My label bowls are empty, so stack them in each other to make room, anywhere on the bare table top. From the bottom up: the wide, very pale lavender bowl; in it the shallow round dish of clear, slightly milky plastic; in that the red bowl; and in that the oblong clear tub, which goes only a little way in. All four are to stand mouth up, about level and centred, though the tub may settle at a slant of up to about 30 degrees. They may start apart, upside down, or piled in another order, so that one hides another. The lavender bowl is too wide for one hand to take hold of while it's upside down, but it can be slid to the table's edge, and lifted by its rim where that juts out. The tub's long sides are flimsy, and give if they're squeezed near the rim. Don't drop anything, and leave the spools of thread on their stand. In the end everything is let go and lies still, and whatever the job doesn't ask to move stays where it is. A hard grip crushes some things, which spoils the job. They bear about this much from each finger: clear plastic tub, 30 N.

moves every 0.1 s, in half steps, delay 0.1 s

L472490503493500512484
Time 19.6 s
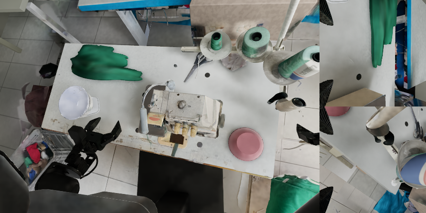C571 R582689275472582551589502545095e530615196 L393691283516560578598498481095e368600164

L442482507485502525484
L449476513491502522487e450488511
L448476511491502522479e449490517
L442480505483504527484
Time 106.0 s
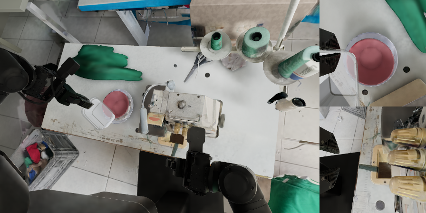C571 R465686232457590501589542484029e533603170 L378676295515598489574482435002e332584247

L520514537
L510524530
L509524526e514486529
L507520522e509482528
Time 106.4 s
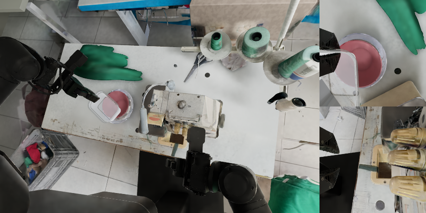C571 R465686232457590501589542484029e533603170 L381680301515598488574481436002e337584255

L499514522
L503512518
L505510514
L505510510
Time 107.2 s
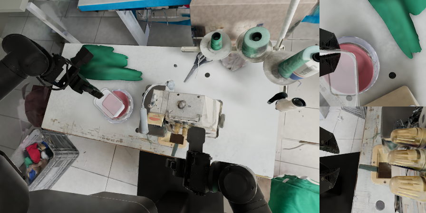C571 R465686232457590501589542484029e533603170 L381684306514598488574481436002e339581261

L504502502
L502500502
hold
L502512502
L502520502
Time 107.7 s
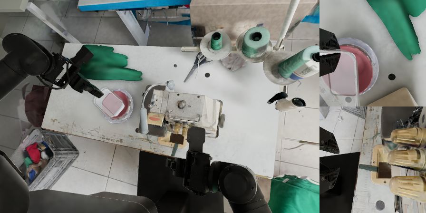C571 R465686232457590501589542484029e533603170 L382685307515598489574482436002e340581261

L500524498500500498500
L500520496
L498518496
L500512498
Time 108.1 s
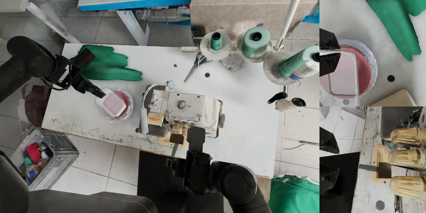C571 R465686232457590501589542484029e533603170 L382688307515598489574481436002e341582261

L502512496e498492504
L502514498e498492504
L494512500
L496510500
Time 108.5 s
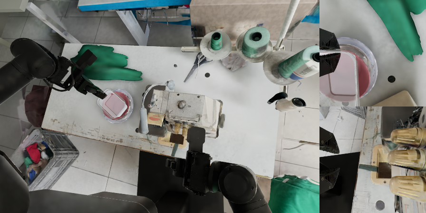C571 R465686232457590501589542484029e533603170 L382691307515598489574481436002e341582262

L502506500
hold
L502502498502500500524
L502502498502500500524
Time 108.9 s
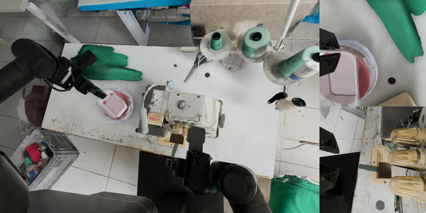C571 R465686232457590501589542484029e533603170 L382692307515598490574482435006e341582262

L500500496500500500520
L498500500500500500508
hold
hold
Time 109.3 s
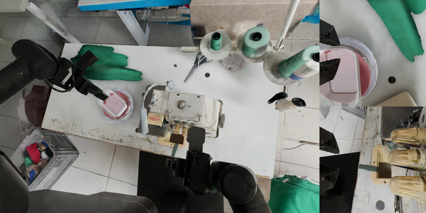C571 R465686232457590501589542484029e533603170 L382692306516598489574481435025e341582262

hold
hold
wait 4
L496470504
L492440506
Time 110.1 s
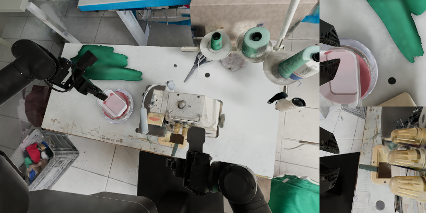C571 R465686232457590501589542484029e533603170 L382691306515598489574481435025e340581262

L491416515
L493408512
L497442510
L501478510
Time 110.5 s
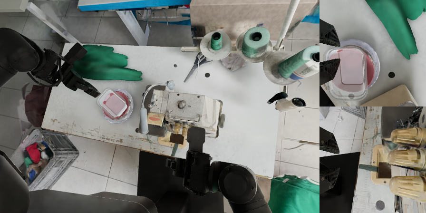C571 R465686232457590501589542484029e533603170 L380675308515598490574482435025e337576261

hold
hold
hold
hold
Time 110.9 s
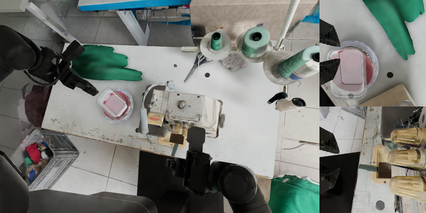C571 R465686232457590501589542484029e533603170 L380675308515598490574482435025e336575261

hold
hold
hold
hold
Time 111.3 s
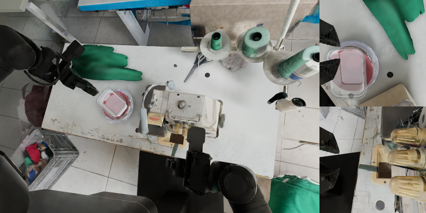C571 R465686232457590501589542484029e533603170 L380675308515598489574482435025e336575261

hold
hold
hold
hold
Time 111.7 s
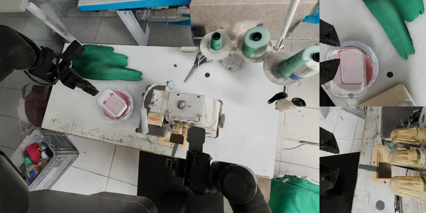C571 R465686232457590501589542484029e533603170 L380675308515598489574481435025e336575261

done
